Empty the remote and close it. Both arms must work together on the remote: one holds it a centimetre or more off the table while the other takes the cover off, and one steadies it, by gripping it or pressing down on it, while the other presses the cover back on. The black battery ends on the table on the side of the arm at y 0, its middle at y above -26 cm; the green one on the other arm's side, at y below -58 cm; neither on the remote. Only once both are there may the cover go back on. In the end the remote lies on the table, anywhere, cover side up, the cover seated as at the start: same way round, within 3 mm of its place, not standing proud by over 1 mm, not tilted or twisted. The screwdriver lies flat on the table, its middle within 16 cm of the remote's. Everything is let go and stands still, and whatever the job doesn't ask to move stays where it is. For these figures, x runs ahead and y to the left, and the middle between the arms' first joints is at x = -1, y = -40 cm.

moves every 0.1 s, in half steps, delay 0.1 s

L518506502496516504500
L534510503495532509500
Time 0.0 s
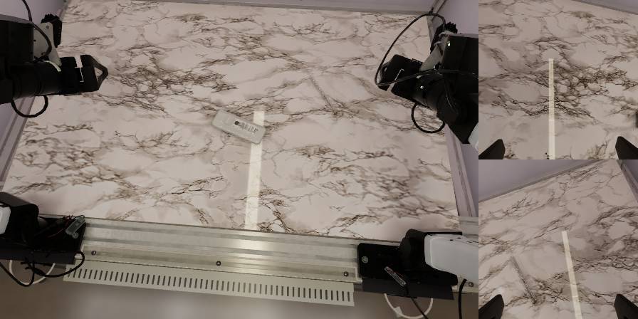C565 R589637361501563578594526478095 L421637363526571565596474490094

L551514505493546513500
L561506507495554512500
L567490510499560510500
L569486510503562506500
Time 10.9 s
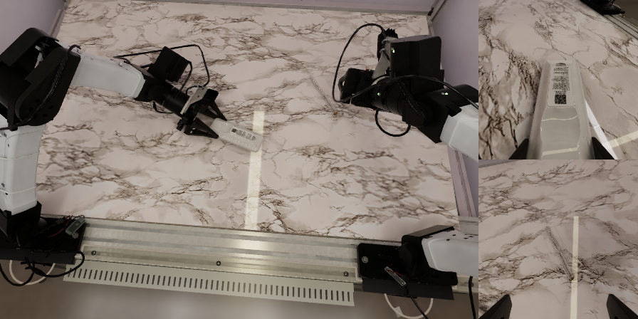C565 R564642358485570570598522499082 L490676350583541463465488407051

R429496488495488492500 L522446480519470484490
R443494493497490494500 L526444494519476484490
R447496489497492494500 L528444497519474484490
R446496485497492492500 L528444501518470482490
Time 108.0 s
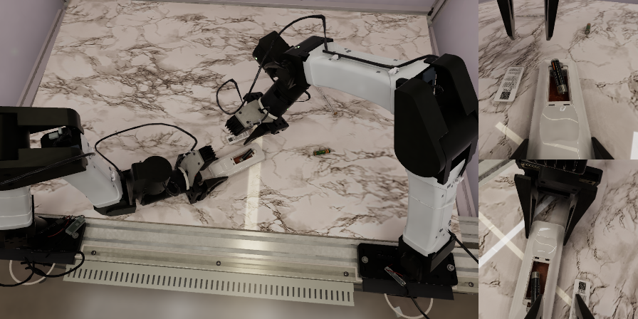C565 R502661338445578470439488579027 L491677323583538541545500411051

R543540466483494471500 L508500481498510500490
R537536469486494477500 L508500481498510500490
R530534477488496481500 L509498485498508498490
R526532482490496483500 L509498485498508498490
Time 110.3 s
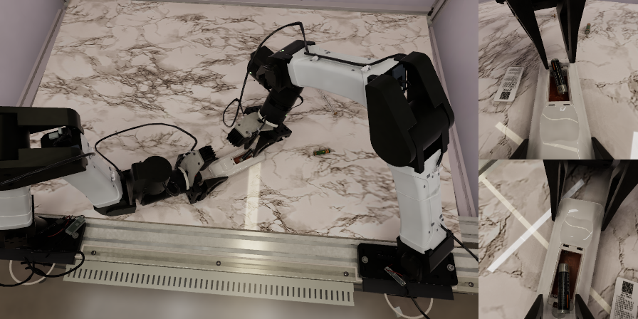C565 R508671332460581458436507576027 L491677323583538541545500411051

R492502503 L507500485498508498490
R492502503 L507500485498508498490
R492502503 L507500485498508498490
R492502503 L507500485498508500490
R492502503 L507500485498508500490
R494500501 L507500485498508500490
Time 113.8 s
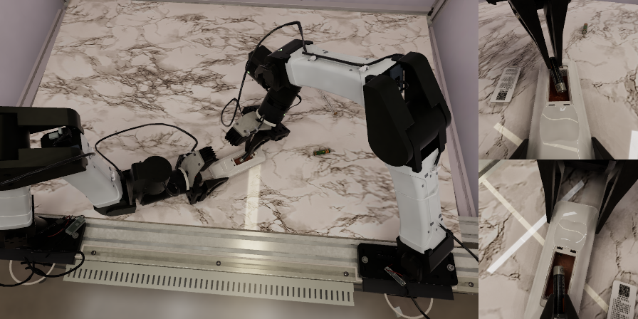C565 R507670333459581458435507576009 L491677322583538540543499410051

R506426540500514504492 L505498490
R506448548499530506492 L505498490
R503478552495544509492 L505498490
R489486561495550512492 L505498490
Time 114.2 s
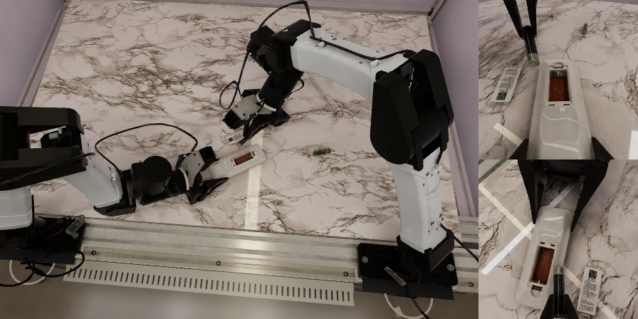C565 R506663339455581462440504580009 L491677322583538540543499410051

R476484570500554518492 L505498491
R465474579502556522492 L505498491
R459472578504558522492 L505498490
R453466579506558524492 L505498490
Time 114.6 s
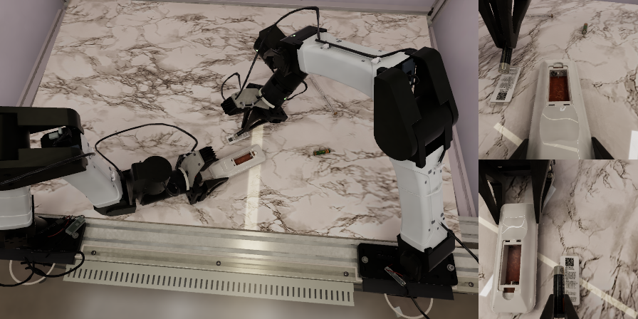C565 R504667348443578474463505593009 L491677322583538540543499410051

R439462578508560523492 L505498490
R427460577508560525492 L505498491
R410458570510558525492 L505498491
R399460563512556523492 L505498491
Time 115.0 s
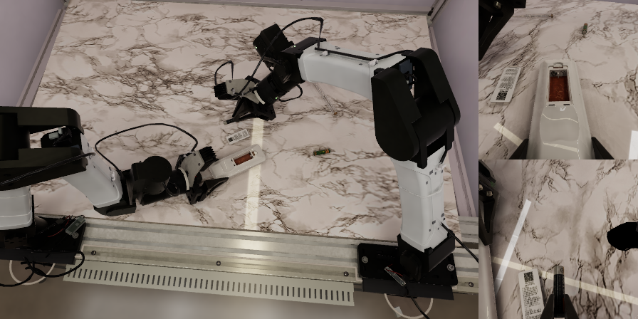C565 R496669356433573490489503599009 L491677322583538540543499410051

R414462550512544519492 L505498490
R416470550512546517492 L505498490
R418484550507548515492 L505498490
R428494547507546511492 L505498491
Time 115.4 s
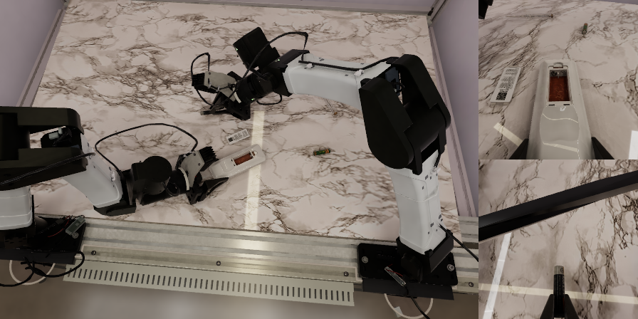C565 R484666359427569503504500600009 L491677322583538540543499410051

R422500547505548512492 L505498491
R412490548507548513492 L505498490
R416474554512546517492 L505498490
R409464558514548519492 L505498490
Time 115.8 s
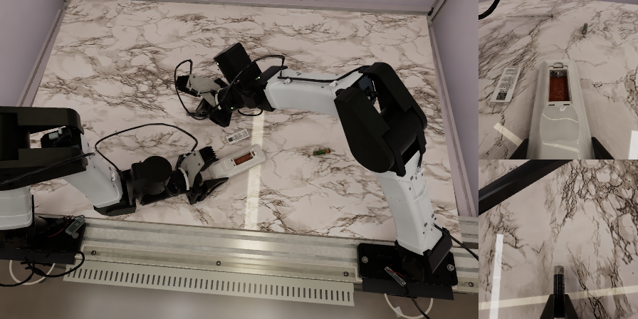C565 R471672361429568515523503597009 L491677322583538540543499410051

R409460560514550521492 L505498490
R417460560514548519492 L505498491
R424468553514544519492 L505498491
R438476550512540517492 L505498491
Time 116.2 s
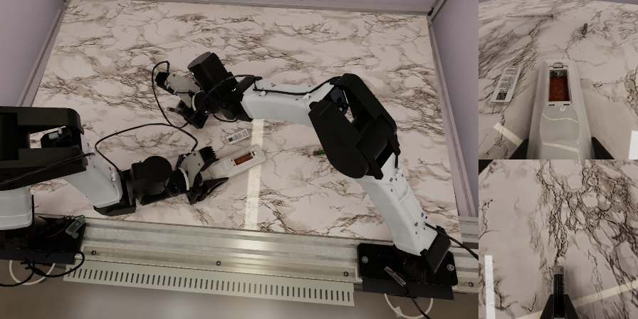C565 R459673364429565528539502592009 L491677322583538540543499410051

R446476551512536517492 L505498490
R460470548511530515492 L505498490
R474472541511522513492 L505498490
R483480534511518509492 L505498490
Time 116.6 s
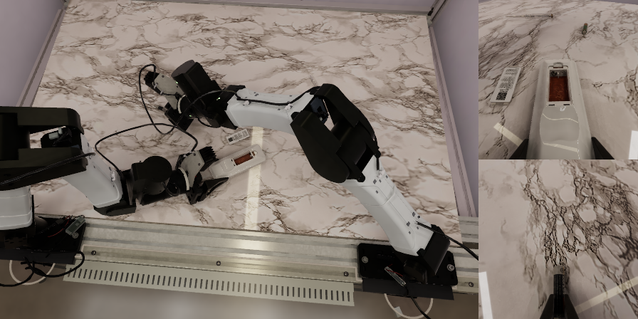C565 R453675366431563536548503588009 L491677322583538540543499410051

R485486531511514509492 L505498491
R486492527511512507492 L505498490
R488496523509510505492 L505498490
R492498521508510503492 L505498491
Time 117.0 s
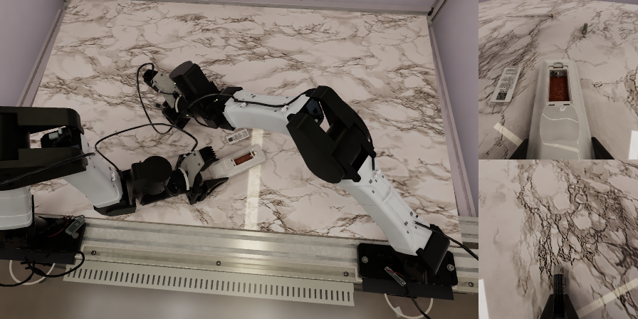C565 R451676369430560539550502587009 L491677322583538540543499410051

R496504518506508501492 L505498491
R497510514506508501492 L505498490
R499510514504508500492 L505498490
R501508512504508500492 L505498490
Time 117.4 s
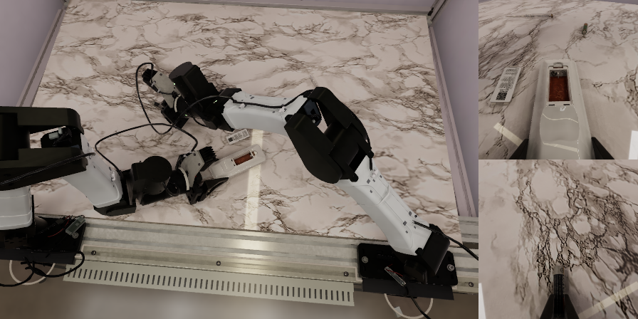C565 R450676369429558540550502587009 L491677322583538540543499410051

R503508512502508498492 L505498491
R503510510502508498492 L505498491
R503508510502508498492 L505498491
R503508510502508498492 L505498490
